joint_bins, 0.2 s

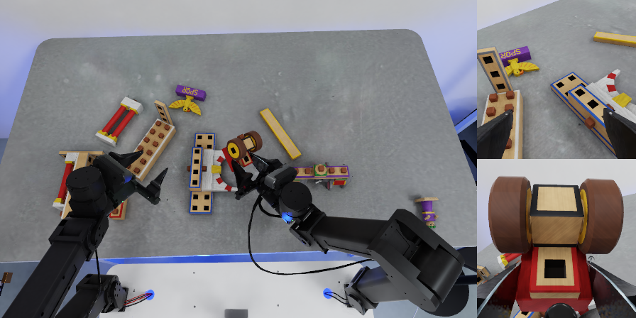R joints 46 91 26 64 5 23, 312 -18 157, 77 64 -5, 57 -71 -42, 52. L joints -2 55 26 4 27 18, 306 206 153, 76 -51 -41, -58 -81 -8, 77. Camera 5 -8 847, 41 0 -91, -1 -100 0

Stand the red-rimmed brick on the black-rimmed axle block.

128 128 128 128 128 128 29 139 115 134 90 118 126 223
